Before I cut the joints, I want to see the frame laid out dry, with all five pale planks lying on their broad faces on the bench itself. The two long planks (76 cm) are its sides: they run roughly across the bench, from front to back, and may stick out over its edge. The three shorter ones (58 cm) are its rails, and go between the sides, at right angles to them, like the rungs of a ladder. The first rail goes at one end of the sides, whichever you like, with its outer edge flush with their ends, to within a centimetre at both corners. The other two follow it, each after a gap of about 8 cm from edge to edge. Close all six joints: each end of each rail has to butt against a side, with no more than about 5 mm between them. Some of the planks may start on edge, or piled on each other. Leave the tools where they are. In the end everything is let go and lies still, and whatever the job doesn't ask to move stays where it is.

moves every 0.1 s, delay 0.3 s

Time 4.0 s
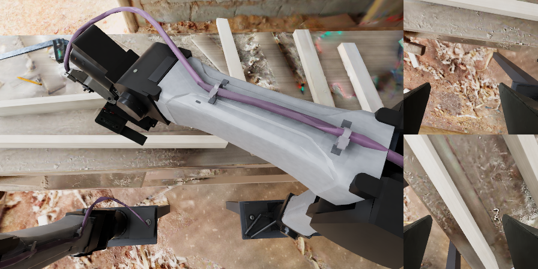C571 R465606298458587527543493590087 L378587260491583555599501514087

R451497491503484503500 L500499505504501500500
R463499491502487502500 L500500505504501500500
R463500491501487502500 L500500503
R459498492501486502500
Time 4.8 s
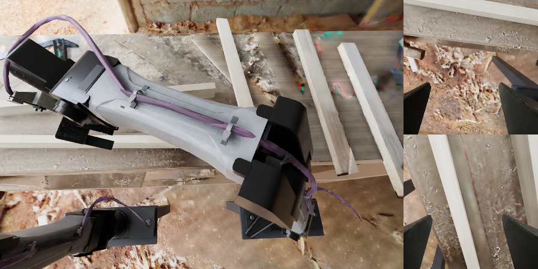C571 R441610295453586518519490598087 L378587261492581557599501513087

R464501491500488503500
R475502491500490503500
R482505492498492502500
R487506494496494502500
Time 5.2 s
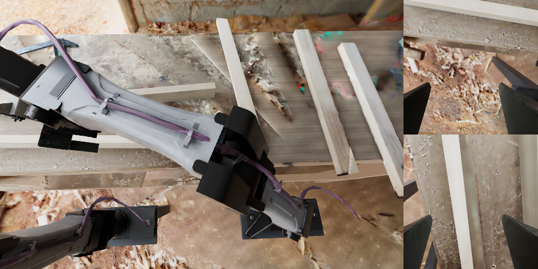C571 R431612293452587513508490599087 L378587262492581558599500513087

R487508495495495502500
R490509495494496501500
R492505496496497502500
R493503498496498502500
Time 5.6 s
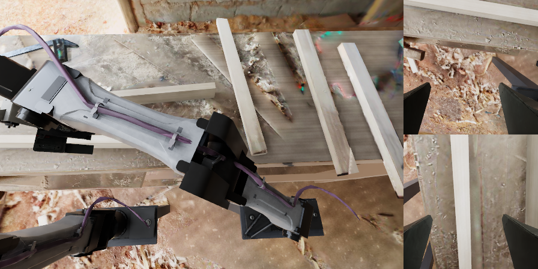C571 R427615292451587508502492600087 L378587262492581558599500513087

R495502499496499502500
R496504501496500502500
R498506503496501501500
R499505504496502501500
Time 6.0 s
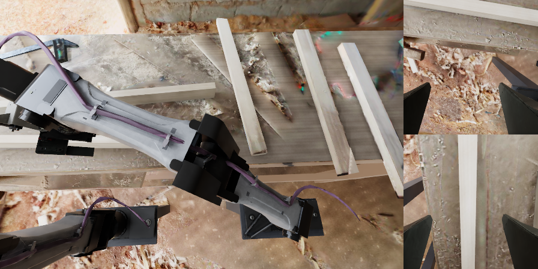C571 R426618291452588503499496600087 L378587262492581558599500513087

R499505504497502501500
R498504502497501501500
R498503501
R498503501
